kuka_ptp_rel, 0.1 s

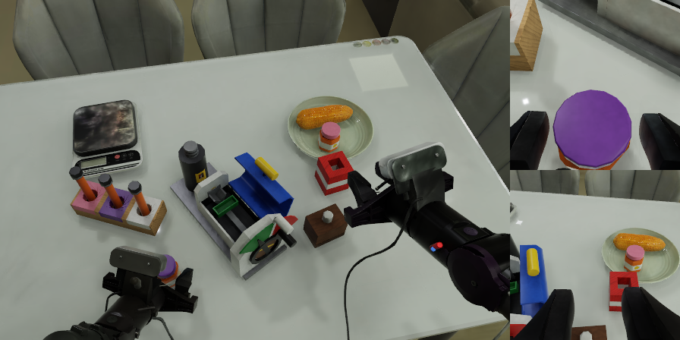R joints 9 62 -37 7 5 -6, 329 -215 239, 88 21 -44, 23 -97 -1, 30. L joints -34 101 -25 -7 -34 2, 319 115 34, 71 -34 -61, -43 -90 0, 59. Camera 13 7 743, 57 -9 -82, -16 -99 0

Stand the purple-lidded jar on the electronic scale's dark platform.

R: GRIP(31.4)
L: GRIP(17.5)
